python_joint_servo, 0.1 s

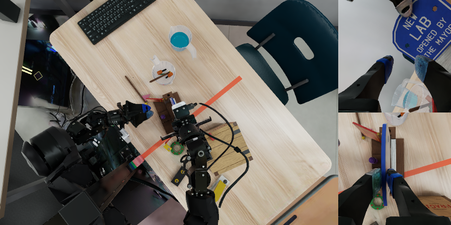R joints 50 25 -59 91 57 20 -65, 305 34 217, 14 54 -83, 96 -28 -2, 5. L joints 29 -12 -1 86 48 26 -47, 240 111 195, 88 -46 15, -8 -45 -89, 29. Camera 251 21 1074, 4 5 -100, 78 -62 0
right.servo_j([0.868, 0.438, -1.029, 1.594, 0.991, 0.347, -1.139])
right.gripper.move(0.005)
left.servo_j([0.514, -0.208, -0.010, 1.498, 0.841, 0.448, -0.812])
left.gripper.move(0.029)

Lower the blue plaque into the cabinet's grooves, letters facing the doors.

right.servo_j([0.870, 0.422, -1.046, 1.575, 0.973, 0.350, -1.142])
right.gripper.move(0.000)
left.gripper.move(0.030)
